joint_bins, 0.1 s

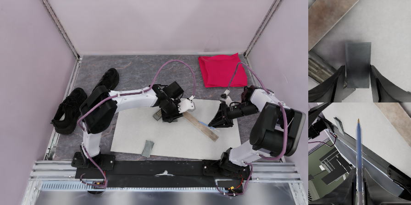R joints -18 90 52 -73 -47 -14, 174 -239 116, -3 77 -64, -21 -63 -75, 9. L joints -53 114 81 -35 14 25, 228 -54 53, 2 -43 -90, -99 -14 5, 37. Camera -139 -13 851, 49 5 -87, 6 -100 -3

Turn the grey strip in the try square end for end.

128 128 128 128 128 128 0 126 131 128 130 115 104 69
